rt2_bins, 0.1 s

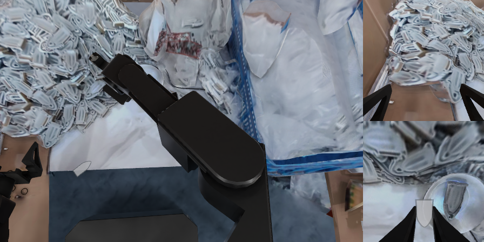R 603 -81 66, 19 4 -98, 74 -66 11, 23. L 451 220 71, 94 -2 -35, -2 -100 -1, 99. Camera 326 -181 685, 27 -7 -96, -8 -100 5

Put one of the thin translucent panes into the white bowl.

0 136 121 124 129 124 122 206 128 128 128 128 128 128 1
